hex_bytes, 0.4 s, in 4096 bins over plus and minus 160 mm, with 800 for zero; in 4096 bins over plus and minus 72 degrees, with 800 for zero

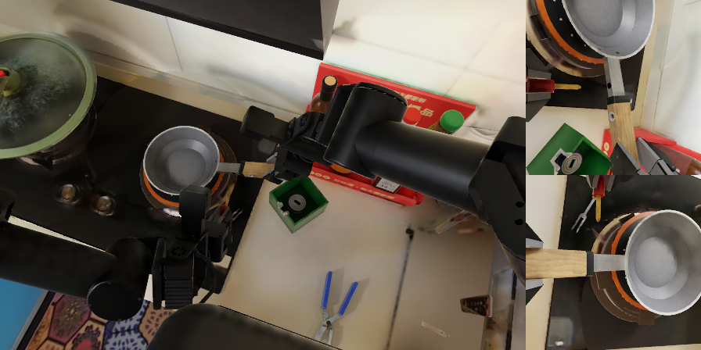R 21 735 316, -41 91 10, 22 0 98, 30. L -85 769 224, 22 69 69, 97 -10 -22, 14. Camera 886, 0 93 38, 100 0 0

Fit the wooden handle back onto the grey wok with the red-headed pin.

8BC8068C47FD7FB7FCFFF83480183A800800800FFF
